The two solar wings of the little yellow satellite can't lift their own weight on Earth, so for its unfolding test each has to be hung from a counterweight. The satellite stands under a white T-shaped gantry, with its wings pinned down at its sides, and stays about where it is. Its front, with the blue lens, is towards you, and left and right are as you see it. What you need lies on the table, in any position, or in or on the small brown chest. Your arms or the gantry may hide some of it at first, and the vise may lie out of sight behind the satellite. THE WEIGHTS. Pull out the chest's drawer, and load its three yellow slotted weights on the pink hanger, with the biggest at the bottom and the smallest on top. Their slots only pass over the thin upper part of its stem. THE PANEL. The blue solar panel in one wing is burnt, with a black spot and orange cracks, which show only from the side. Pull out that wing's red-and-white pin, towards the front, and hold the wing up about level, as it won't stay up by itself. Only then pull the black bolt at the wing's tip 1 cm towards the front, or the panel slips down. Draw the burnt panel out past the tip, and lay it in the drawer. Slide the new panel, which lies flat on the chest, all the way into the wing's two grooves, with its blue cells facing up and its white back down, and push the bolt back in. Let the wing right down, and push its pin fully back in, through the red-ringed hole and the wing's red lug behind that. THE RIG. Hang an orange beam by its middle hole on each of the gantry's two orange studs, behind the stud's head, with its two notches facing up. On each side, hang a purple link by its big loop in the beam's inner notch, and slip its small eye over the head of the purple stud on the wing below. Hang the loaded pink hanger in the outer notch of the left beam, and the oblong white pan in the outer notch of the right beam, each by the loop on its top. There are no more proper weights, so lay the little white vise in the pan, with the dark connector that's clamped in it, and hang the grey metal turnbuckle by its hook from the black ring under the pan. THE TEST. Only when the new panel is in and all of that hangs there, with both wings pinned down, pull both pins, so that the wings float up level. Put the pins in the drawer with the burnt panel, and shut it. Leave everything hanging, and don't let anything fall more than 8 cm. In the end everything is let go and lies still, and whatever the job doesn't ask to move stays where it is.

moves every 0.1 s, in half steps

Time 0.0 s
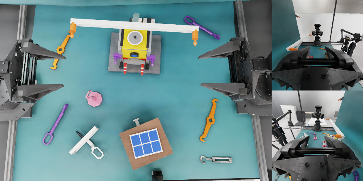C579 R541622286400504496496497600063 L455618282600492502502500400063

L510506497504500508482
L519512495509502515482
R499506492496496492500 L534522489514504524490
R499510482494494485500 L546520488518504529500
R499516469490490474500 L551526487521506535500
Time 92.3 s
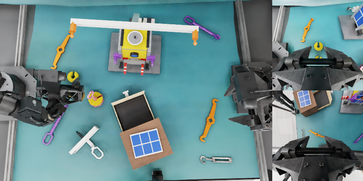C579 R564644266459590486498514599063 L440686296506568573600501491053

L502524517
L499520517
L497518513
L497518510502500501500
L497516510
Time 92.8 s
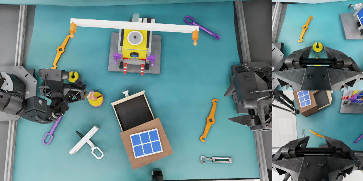C579 R564644266459590486498514599063 L441690298507568573600500491053

L497514513
L496516512
L494514511
L494508508
L494504508
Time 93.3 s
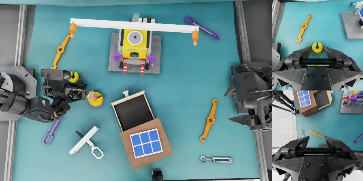C579 R564644266459590486498514599063 L441692299507568573600500491053

L495502506
L495502506
L495502506
L495502506
L495500506
L495500506
L498500503
L498500503
L498500503
L496500502
L496500502
L498500503
L498500503
L496500502
L496500502
L496500502
L498500503
L496500502
L496500502
L498500503
L496500505
L496500502
hold
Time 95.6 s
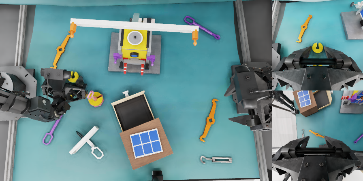C579 R564644266459590486498514599063 L441692299506568573600500491053

L496500502500500500477
L496500502500500500477
L496500502500500500487
L499500502500500500489
L499500502500500500489
L497500500500498500489
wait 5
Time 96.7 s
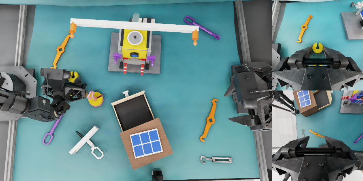C579 R564644266459590486498514599063 L440692299506568573600500491042

hold
hold
L500476497
L499452494500500497490
L490442471498494496490
L476448450498490496490
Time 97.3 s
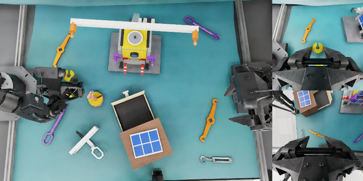C579 R564644266459590486498514599063 L437686298503568574600500496042

L473456440500490497490
L497464426500498497490
L515472420498504499490
L527476412497508498490
L522484433498508499490
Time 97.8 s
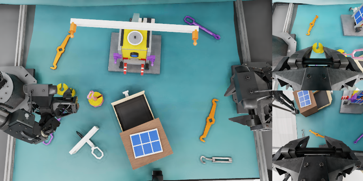C579 R564644266459590486498514599063 L435680283501568574600500498042

L536486439498510499490
L551484436500510497490
L563482430500512497490
L550484443498512499490
L559486452497510498490
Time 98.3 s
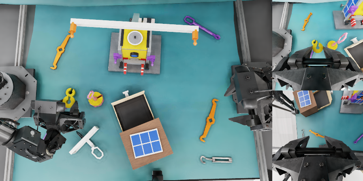C579 R564644266459590486498514599063 L444678272505568573600501492042

L570486454497508498490
L577486454498506496490
L560488466498504496490
L556490484
L556492491
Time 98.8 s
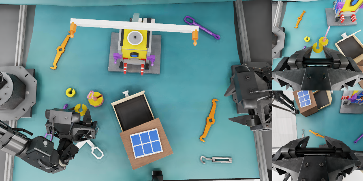C579 R564644266459590486498514599063 L454677266507568573599501490042

L555494495501504496490
L548494495
L538492494498504496490
L530490501
L526492506500504497490
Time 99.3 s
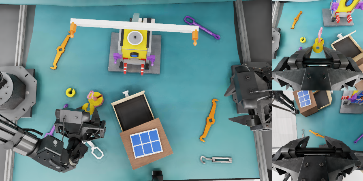C579 R564644266459590486498514599063 L460677267507568573599501490042

L523494506
L521492506
L518488509498504496490
L517488511497502495490
L513488506
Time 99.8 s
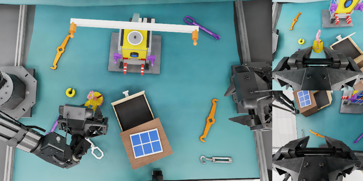C579 R564644266459590486498514599063 L462678269507568573599501489042

L510486503
L510486497
L508486499
L508486499
L510486497
L510486497498504496490
L510486497
L507490498
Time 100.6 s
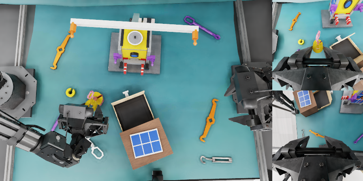C579 R564644266459590486498514599063 L462678270508568573599500489042

L507490498
L507490498
L507490498
L507490498
L507490498
L507490498
L507490498
L507490498
L507490498
L507488498
L507492498
L506494499
L506492499
L504494498
L504494498
L504494498
L503496505
L501500511
L503498518500500500490
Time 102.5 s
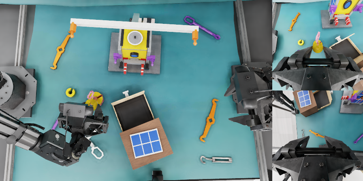C579 R564644266459590486498514599063 L463677271509568573599500489042

L503498518
L505496519
L505496517
L506494518
L505494517
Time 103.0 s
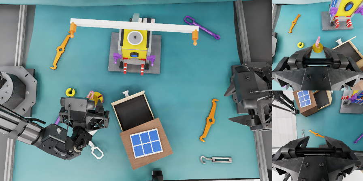C579 R564644266459590486498514599063 L463678275508568573599500489042

L506494512
L504496511501504498490
L504496514
L504496511
L503496505
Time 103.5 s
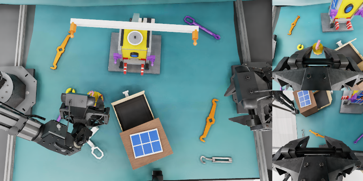C579 R564644266459590486498514599063 L463678277509568573599500488042

L504496501
L503494500
L503496500
L503496500
L503496500
L503496500
L503496500
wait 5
L499512502
L497524500500498503490
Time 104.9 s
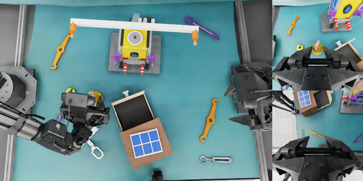C579 R564644266459590486498514599063 L464677277510568573599500487042

L497532500
L497538500
L497530500
L496526502
L496526502
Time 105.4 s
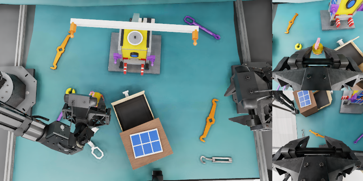C579 R564644266459590486498514599063 L464681277509568573599500487042

L496528502
L495526503
L496526502
L496526502
L496520502
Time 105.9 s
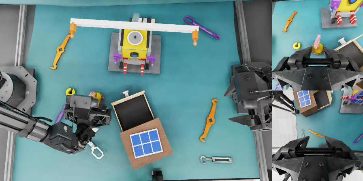C579 R564644266459590486498514599063 L464685277509568573599500487042

L495514503
L495512503
L495512503
L495510503
L496510502
L495510503
L495510503
L495510503
L493510502
L496510502
L495510503
L495510503
L495510503
L495510503
L495510503
L494508501
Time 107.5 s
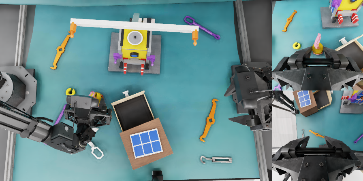C579 R564644266459590486498514599063 L464686277509568573599501488042

L496504502
hold
hold
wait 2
L498502499498500499514
L500500500498500499512
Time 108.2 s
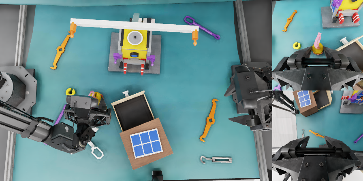C579 R564644266459590486498514599063 L463687277508568573599501488049

L499482479498500499508
L501462457498502496500
L503450441497502495500
L507442434494504495500
L491448447492510491500
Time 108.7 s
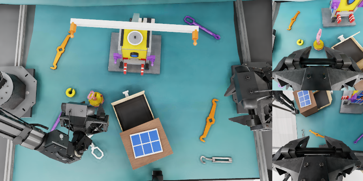C579 R564644266459590486498514599063 L462681271508568573599500488053

L476454460490518487500
L451476481492526491500
L436496500495530496500
L438506510498528499500
L443512526502522501500
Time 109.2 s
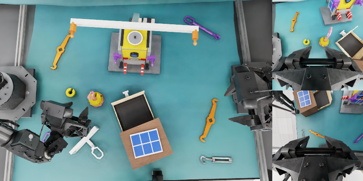C579 R564644266459590486498514599063 L450679270523569568596497471053

L451512535503518500500
L457512538504514501500
L466510529504512501500
L479506517502508501500
L483508512500506500500
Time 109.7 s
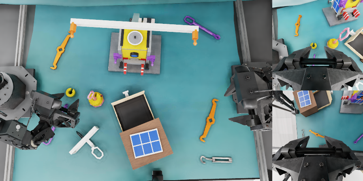C579 R564644266459590486498514599063 L442681277527567569593499465053

L485510509498506499500
L485510509
L487508507499506502500
L488508506
L489508504
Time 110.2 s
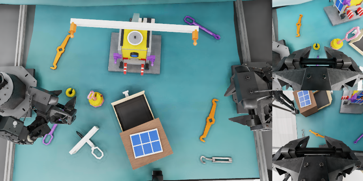C579 R564644266459590486498514599063 L439683280528568568593500463053

L489506504
L489506504499504502500
L494504501
hold
L501500496
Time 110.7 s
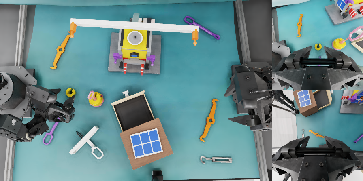C579 R564644266459590486498514599063 L438684281528568568592500462053

hold
L501500496
hold
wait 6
L502512504500502500492
L503522510500502500492
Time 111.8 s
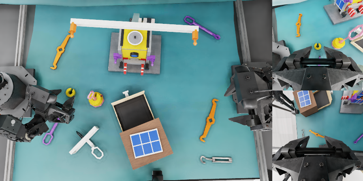C579 R564644266459590486498514599063 L438685281529568567592499460050

L503528512503500500495
L502524514
L502522514
L500520513
L500518513
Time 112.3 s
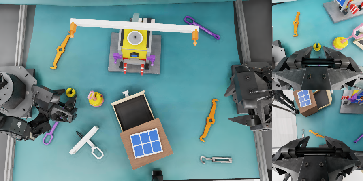C579 R564644266459590486498514599063 L439689282531568567591499459046

L498518512
L498518512
L498514512
L498510509
L498506506
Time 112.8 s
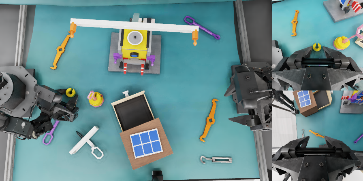C579 R564644266459590486498514599063 L440692283531568567591499459046

L497504508
L497504508
L497502508
L497504508
L495504506
L497504508
L495504506
L497504508
L497502508
L497502508
L497504508
L497502508
L497504508
L497504508
L497502508
L497502508
L495504506
L495504506
L497502508
L497502508
L495504506
L495504506
L495504506
L495504506502498501476
L497502508502498501476
L498502506500498503487
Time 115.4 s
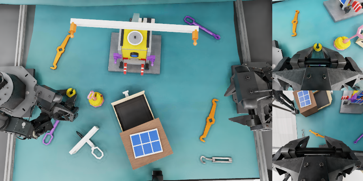C579 R564644266459590486498514599063 L439692283531567567591499459033

L496502505500498503489
L496502505500498500489
L496502505500498500489
L498502503
L498502503
L496502505
L496502505
L498502503
L498502503
L498502503
L496502505
L496502505
L498502503
L498502503
L502478501
L507452498498498499490
L535432472497502498490
L563426440497508495490
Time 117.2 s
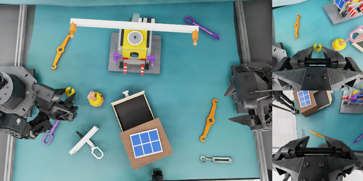C579 R564644266459590486498514599063 L441685282530568567591501459033

L571440426498512496490
L564454426498514496490
L555466431498514496490
L540478447500510497490
L541482464500506497490
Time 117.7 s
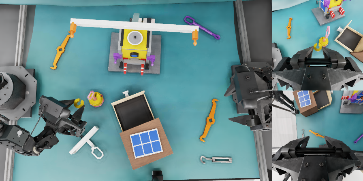C579 R564644266459590486498514599063 L451678270535568565588500452033

L544486474
L545486479
L542486485498500496490
L532488489
L525490494
